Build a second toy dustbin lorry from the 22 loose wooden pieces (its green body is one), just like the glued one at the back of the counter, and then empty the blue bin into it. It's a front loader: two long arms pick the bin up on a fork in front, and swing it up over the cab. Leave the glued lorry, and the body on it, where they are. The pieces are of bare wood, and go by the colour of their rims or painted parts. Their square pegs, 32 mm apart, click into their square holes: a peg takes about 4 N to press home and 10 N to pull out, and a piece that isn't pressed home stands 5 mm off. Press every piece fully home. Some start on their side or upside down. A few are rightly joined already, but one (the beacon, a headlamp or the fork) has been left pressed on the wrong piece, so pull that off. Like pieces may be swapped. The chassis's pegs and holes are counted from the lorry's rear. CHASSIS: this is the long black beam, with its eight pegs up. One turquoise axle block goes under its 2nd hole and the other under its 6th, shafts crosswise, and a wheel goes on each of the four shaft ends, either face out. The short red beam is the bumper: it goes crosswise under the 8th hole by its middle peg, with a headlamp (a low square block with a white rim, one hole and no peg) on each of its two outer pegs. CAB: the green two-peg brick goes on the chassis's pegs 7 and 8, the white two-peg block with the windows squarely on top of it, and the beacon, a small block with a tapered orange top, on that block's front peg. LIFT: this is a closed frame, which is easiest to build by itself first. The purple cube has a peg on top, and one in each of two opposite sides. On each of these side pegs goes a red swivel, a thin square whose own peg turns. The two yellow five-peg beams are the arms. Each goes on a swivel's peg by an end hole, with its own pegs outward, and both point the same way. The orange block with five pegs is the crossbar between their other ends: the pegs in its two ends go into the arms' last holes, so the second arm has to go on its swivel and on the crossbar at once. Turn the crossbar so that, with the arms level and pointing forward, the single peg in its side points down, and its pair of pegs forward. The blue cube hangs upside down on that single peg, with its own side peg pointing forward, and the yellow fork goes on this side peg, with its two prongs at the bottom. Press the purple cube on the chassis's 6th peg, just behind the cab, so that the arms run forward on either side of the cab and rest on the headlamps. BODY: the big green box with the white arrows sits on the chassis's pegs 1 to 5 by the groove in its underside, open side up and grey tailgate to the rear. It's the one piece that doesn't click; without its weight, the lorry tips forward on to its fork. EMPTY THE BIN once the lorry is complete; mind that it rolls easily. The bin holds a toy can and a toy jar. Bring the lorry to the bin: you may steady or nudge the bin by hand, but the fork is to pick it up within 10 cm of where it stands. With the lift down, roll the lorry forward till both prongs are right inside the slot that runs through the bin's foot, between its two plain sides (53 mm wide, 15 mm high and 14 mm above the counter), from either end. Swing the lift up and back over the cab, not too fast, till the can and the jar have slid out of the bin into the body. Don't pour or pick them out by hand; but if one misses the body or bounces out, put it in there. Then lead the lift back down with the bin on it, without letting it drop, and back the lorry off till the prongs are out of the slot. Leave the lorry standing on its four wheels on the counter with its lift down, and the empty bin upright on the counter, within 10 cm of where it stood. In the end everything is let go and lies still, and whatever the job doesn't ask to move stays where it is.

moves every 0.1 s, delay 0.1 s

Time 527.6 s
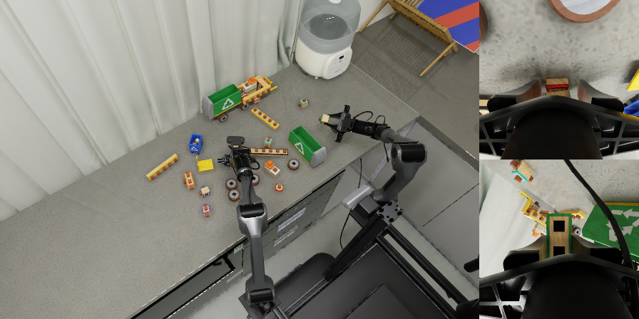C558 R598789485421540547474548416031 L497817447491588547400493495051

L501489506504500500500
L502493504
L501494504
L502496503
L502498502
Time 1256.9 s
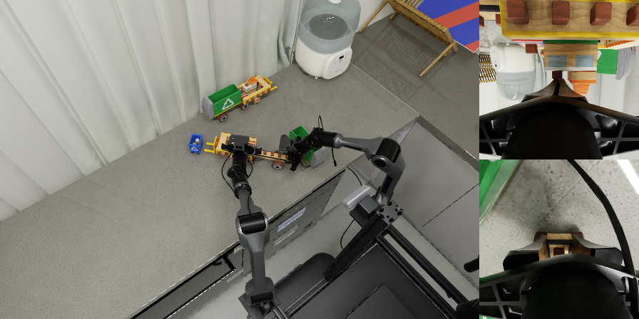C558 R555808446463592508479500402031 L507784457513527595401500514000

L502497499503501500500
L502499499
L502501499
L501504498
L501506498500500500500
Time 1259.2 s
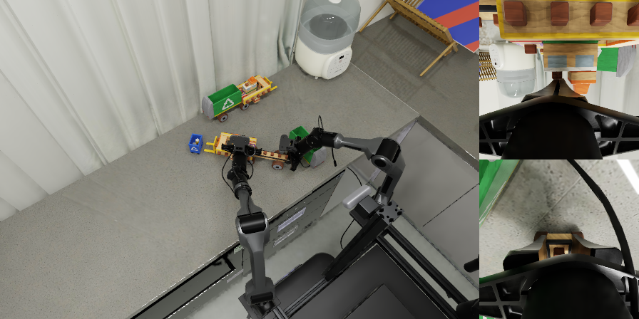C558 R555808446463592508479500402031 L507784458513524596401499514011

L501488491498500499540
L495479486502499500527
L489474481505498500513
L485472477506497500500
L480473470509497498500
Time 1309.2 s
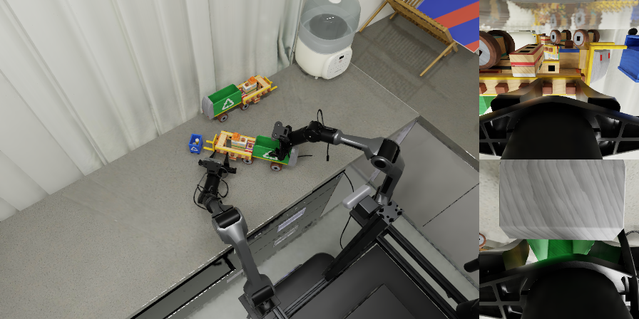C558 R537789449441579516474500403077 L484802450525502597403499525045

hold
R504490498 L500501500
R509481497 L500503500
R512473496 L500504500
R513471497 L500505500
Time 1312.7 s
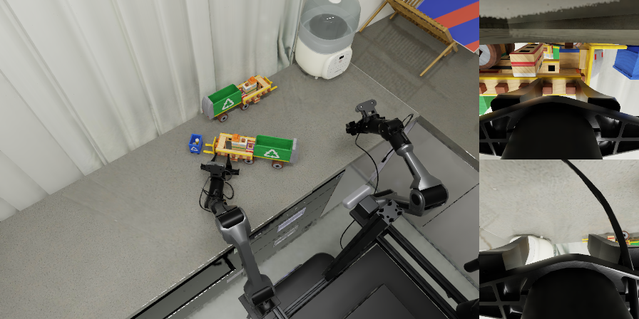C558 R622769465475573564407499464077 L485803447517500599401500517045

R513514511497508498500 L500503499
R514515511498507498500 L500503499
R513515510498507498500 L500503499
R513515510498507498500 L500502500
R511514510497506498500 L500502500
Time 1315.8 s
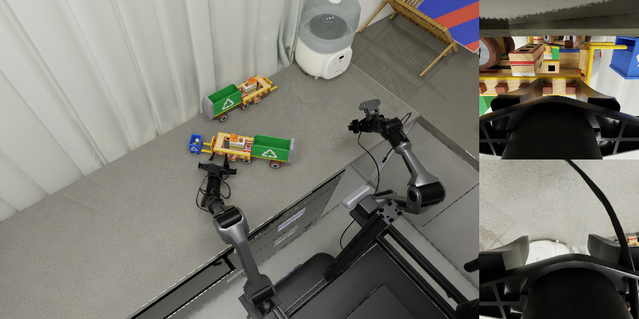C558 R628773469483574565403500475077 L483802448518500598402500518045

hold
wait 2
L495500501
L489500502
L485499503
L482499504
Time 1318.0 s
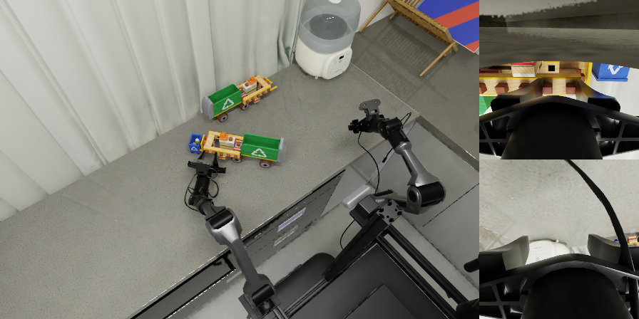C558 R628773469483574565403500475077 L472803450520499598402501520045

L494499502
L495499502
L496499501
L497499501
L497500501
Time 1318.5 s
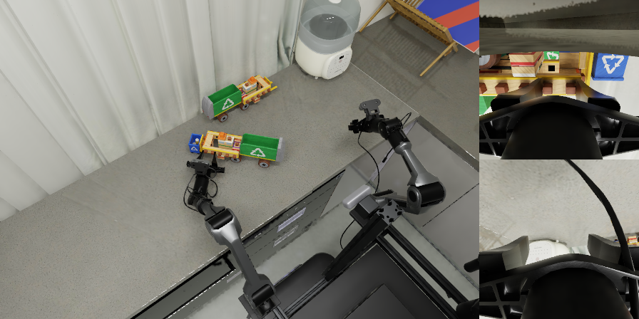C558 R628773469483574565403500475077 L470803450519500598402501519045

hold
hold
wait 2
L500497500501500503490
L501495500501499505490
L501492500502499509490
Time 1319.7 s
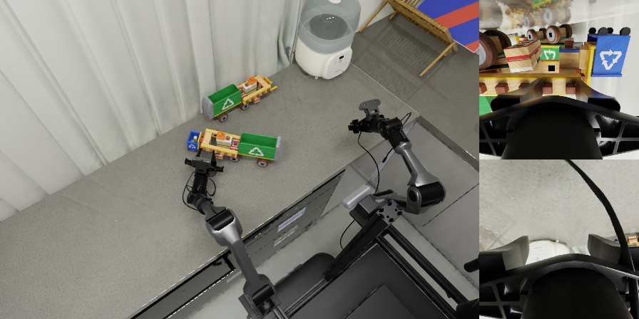C558 R628773469483574565403500475077 L469798450517500598403483517045

L512478499506500524490
L513478498506500524490
L515479498506500524490
L516480498506500524490
L517480498506500524490
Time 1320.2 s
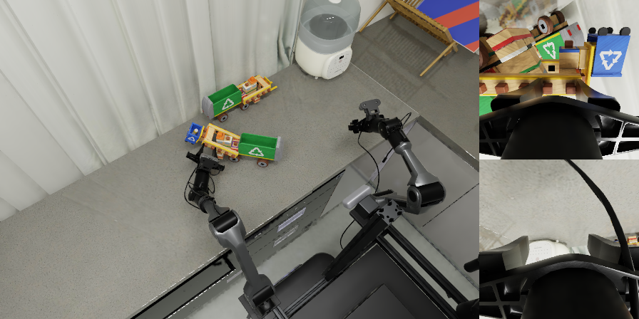C558 R628773469483574565403500475077 L472789449517500599414451515045

L518481498506500523490
L520483497506500523490
L520484497506500523490
L522485497506500522490
L522486497506501522490
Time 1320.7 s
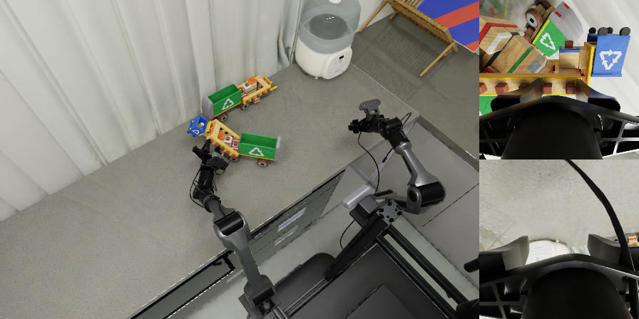C558 R628773469483574565403500475077 L478781448517500599435425511045

L523488497506501522490
L524489497506501522490
L525491496506500522490
L526492496506500521490
L526494496506500521490
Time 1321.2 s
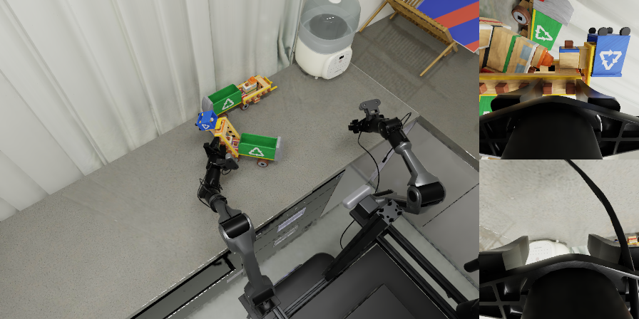C558 R628773469483574565403500475077 L485776447518500598463407506045

L526495496506501521490
L526497496506501521490
L527498496506501521490
L527501496506500520490
L527502496506500520490
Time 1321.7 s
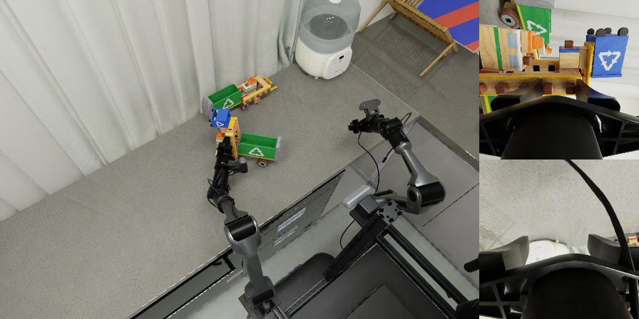C558 R628773469483574565403500475077 L494774445518500598496400501045

L527503496506501520490
L527505496506501520490
L527506496506501520490
L527508496506501520490
L526509496506501520490
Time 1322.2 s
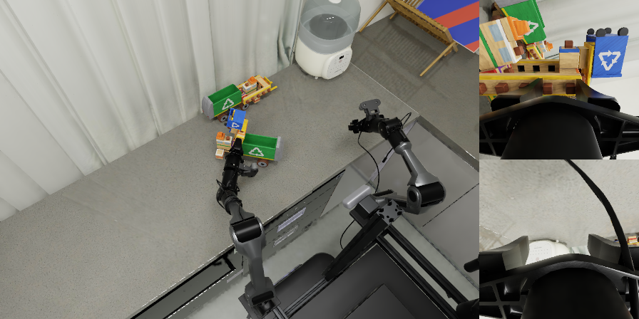C558 R628773469483574565403500475077 L503774444518500598528404495045

L525510496506502519490
L518508497505502512490
L516508497505502510490
L515509497504502509490
L514508497504502507490
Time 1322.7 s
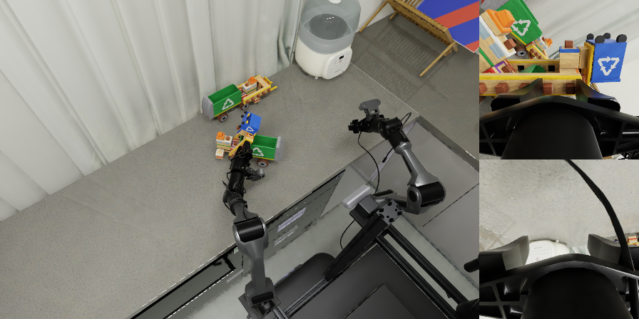C558 R628773469483574565403500475077 L509777443518500598549413491045

L513508498504502506490
L512508498504502506490
L512508498504502505490
L512508498504502506490
L512508498504502506490
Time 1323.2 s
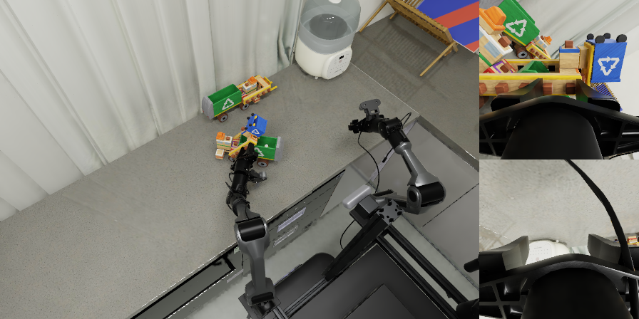C558 R628773469483574565403500475077 L512778442518501598559420489045

L510507498503502503490
L508505498503502501490
L507504498503503499490
L506504499502503498490
L506504499502503498490
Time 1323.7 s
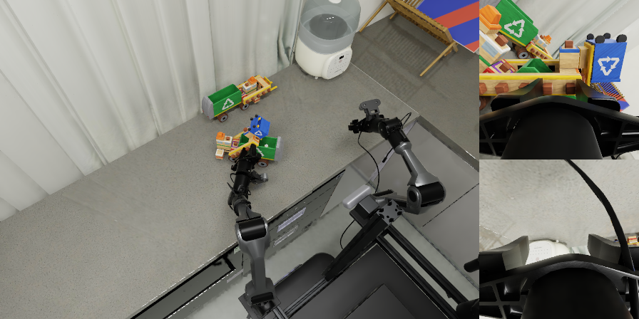C558 R628773469483574565403500475077 L514779442518501598563424489045

L506504499502503498490
L506503499502503498490
L506503499501502498490
L505502500
L504502500
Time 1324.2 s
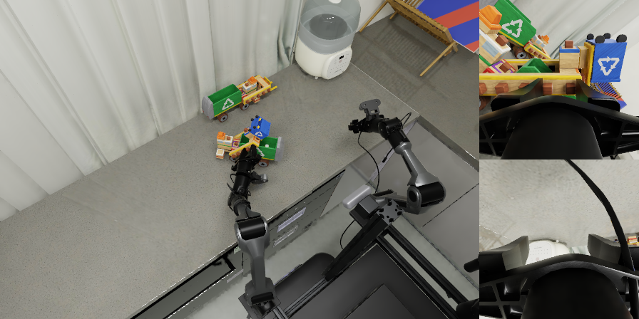C558 R628773469483574565403500475077 L514779442519498598563424486045

L503502500
L503502500
L503501500
L502501500
hold
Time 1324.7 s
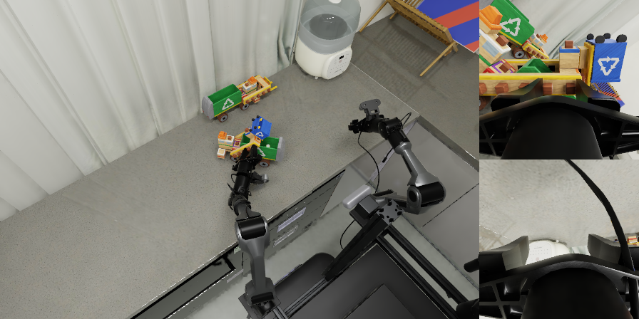C558 R628773469483574565403500475077 L515779442520498598562423485045

hold
hold
L499502500
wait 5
L497499501499500496490
L494497501498500493490
L490495502497500489490
L487494503496500487490
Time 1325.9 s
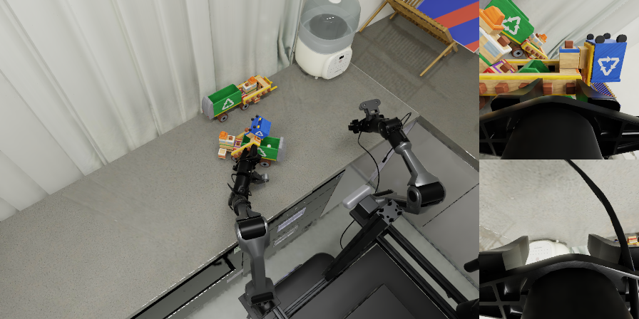C558 R628773469483574565403500475077 L514778442520497598556418486045

L482492504495501484490
L480492505495501482490
L478492505494501481490
L478493505494501481490
L477494505494501481490
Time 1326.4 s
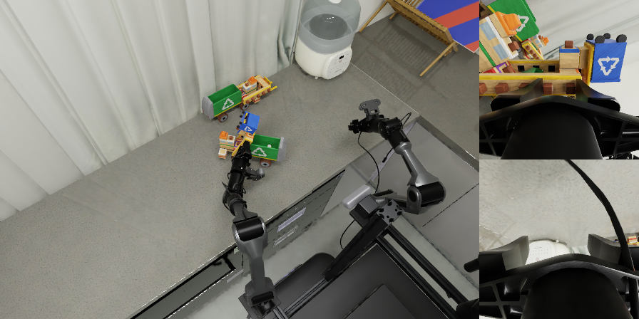C558 R628773469483574565403500475077 L507775443520497598530405491045

L476495505495500481490
L475497505495500481490
L474497506495500482490
L473499506495500482490
L473500505495499482490
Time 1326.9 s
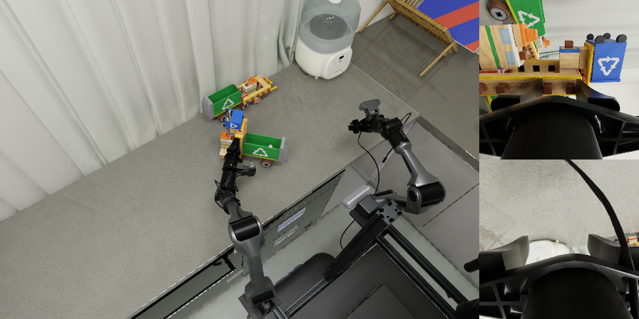C558 R628773469483574565403500475077 L499774445521497598497400497045

L473501505495499483490
L473502505495499483490
L473503505495499483490
L473503505495499483490
L474505505495499484490
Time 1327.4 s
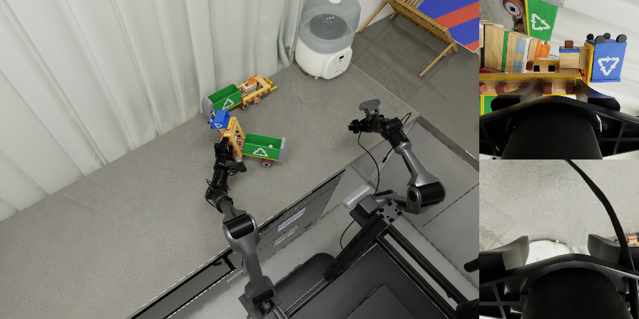C558 R628773469483574565403500475077 L490776447520497598465407504045

L474505504495499484490
L475506504495499484490
L475507503495499484490
L476507503496499485490
L476508503496499485490
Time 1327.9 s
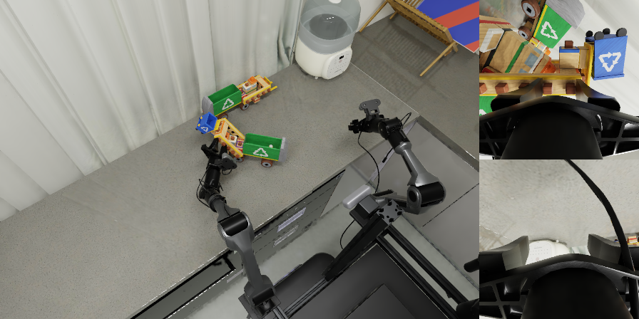C558 R628773469483574565403500475077 L482781449520498598436424512045

L477508502496499486490
L477508501497499487490
L478508501497499487490
L479508501497499487490
L480509500497499488490
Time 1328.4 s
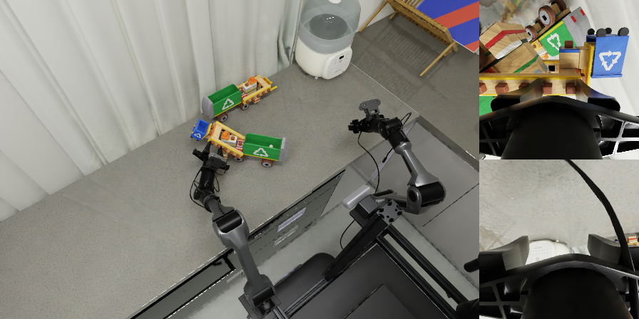C558 R628773469483574565403500475077 L476790450520500598413455517045

L480509500498498488490
L481509500498498489490
L483509499498499489490
L484506499498499491490
L485504499499499494490
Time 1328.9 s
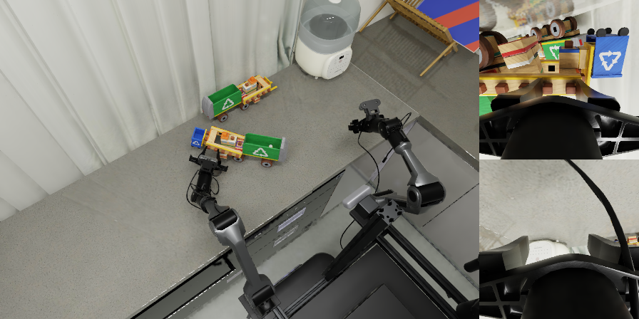C558 R628773469483574565403500475077 L474798451519500598403483519045

L487498498
L488496498501498502490
L489496498501498503490
L489494498501498504490
L489494498501498504490
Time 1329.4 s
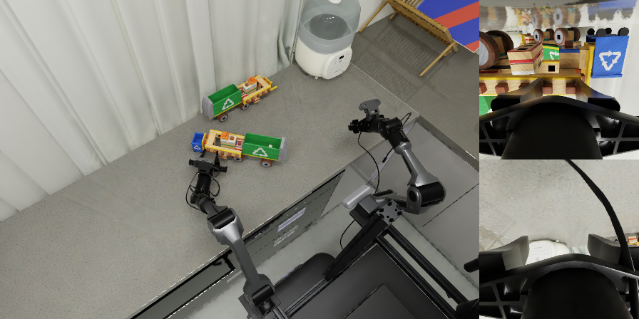C558 R628773469483574565403500475077 L473802451520500598402498520045

L489495498501498503490
L489493498501498505490
L489494498501498505490
L488496498501498503490
L489496498501498502490
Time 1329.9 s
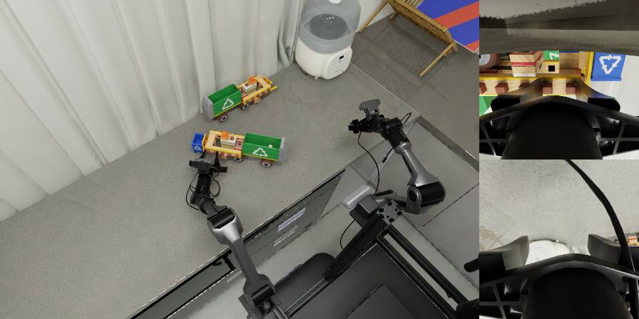C558 R628773469483574565403500475077 L473803451520500598402502520045

L489497498
L489495498501498504490
L489494498501498504490
L489494498500498504490
L489494498500498504490
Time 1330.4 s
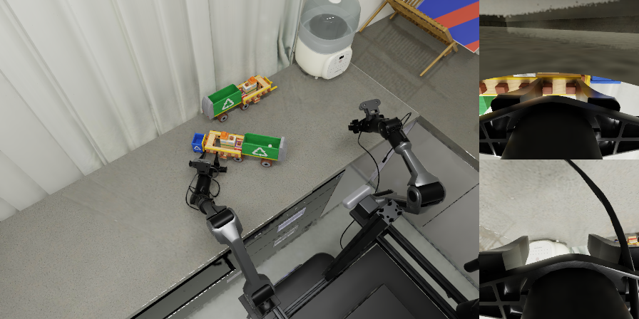C558 R628773469483574565403500475077 L473804451520500598402503520045

L489494497500498504490
L490495498500498504490
L491496498501498504490
L491496498500498503490
L494497498500498503490
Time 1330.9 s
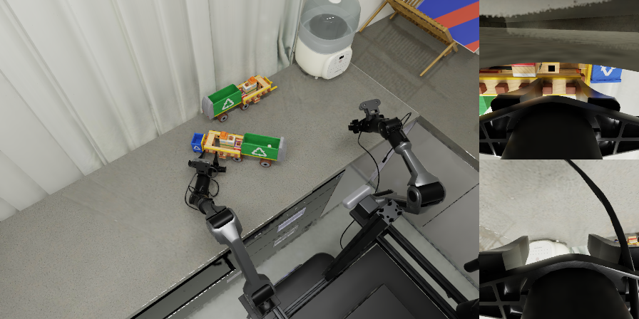C558 R628773469483574565403500475077 L470803451519500598402501519045

L498498499
L502499500
L503499500
L504499501
L503499500
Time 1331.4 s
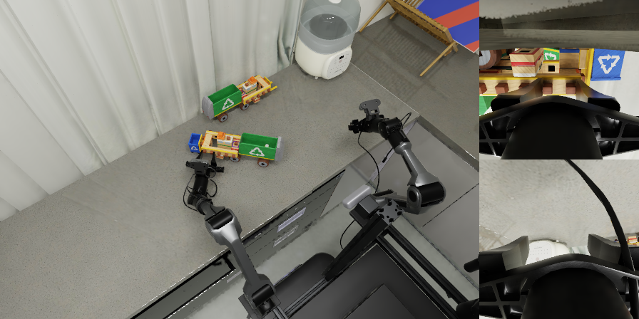C558 R628773469483574565403500475077 L469803450518501598402501518045

L502499500
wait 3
L507499499
L512500498
L518500498
L524500498
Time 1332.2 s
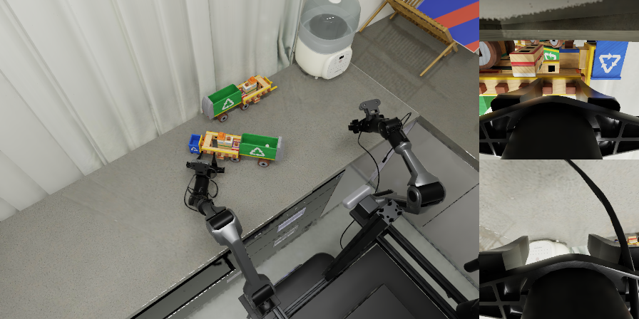C558 R628773469483574565403500475077 L471803449516501599401500516045

L527500498
L528500498
L521500500
L519500500
L518501500
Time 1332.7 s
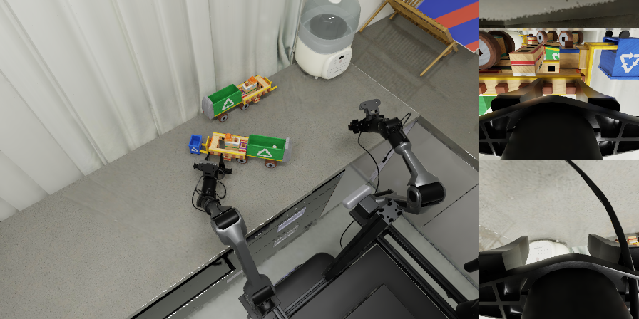C558 R628773469483574565403500475077 L478802448516502599401500516045

L517500500
L517501500
L516501500502502499490
L516500500
L514500501
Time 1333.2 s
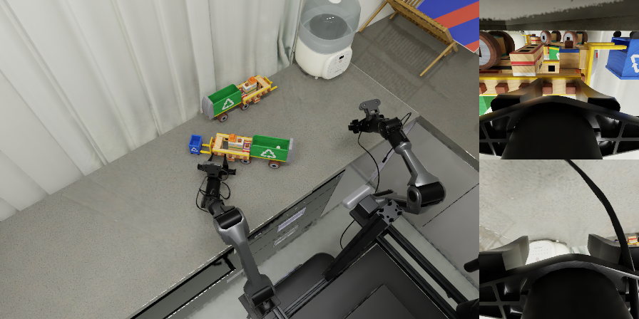C558 R628773469483574565403500475077 L482803447516501599401500516045

L513500501
L514500501
L514500501
L512500501
L510500502
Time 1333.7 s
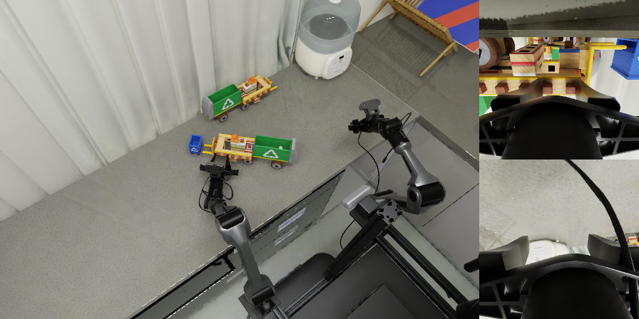C558 R628773469483574565403500475077 L485803446516501599401500516045

L508500502
L508500502
L508500502
L507499502
L507499502
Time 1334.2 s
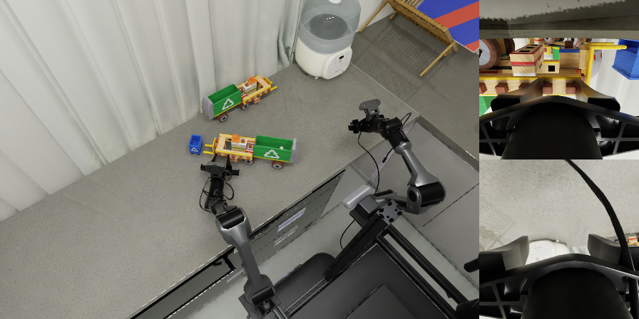C558 R628773469483574565403500475077 L486803447516501599401500516045

L505499501
hold
hold
L498499500
L498499500
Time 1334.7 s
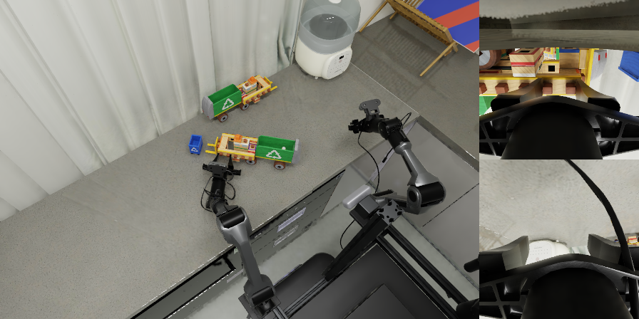C558 R628773469483574565403500475077 L487803447518500598402501518045

L498499500
L498499500
L498499500
L498499500
hold
hold
L499499500500500500514
L499499500500500500510
L499499500500500500507
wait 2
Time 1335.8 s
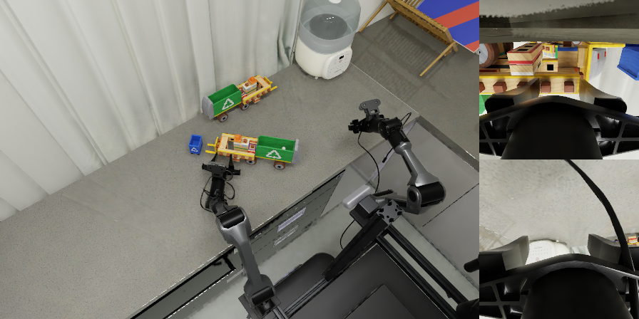C558 R628773469483574565403500475077 L487802447518500598402500518054

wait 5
L498501489
L496502478
L494502467498499500500
L492501463498498501500
L491498462493493503500
L490496462488489504500
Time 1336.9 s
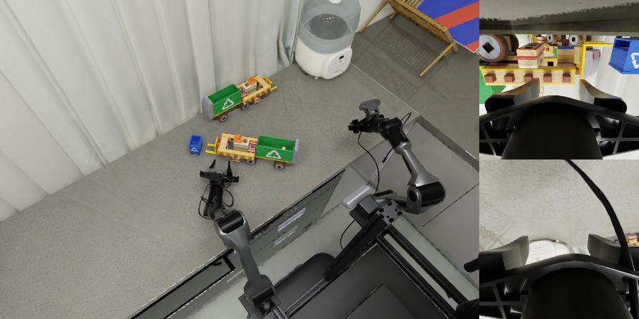C558 R628773469483574565403500475077 L484802435515503599401501515054

L490496461485486504500
L485498459484484503500
L486504468487487502500
L485505468488487502500
L485504464488486502500
